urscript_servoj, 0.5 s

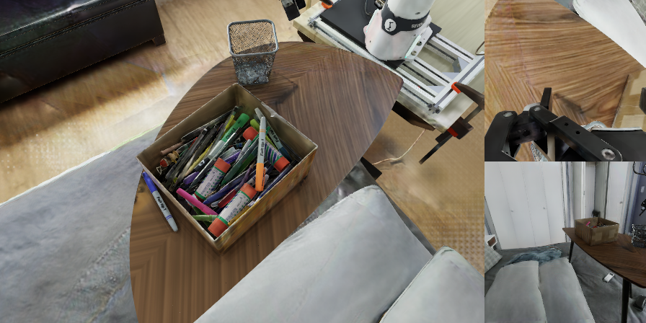R joints -9 -14 -18 -129 35 95 15, 424 -44 164, 2 68 -73, 77 46 45, 88. Camera 848 274 581, -30 -34 -89, -74 67 -1
servoj([-0.1606, -0.2395, -0.3174, -2.2581, 0.6152, 1.6585, 0.2571])
rq_move(1)

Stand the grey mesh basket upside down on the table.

servoj([-0.3284, 0.0261, -0.5315, -2.1849, 0.9388, 1.4409, 0.4796])
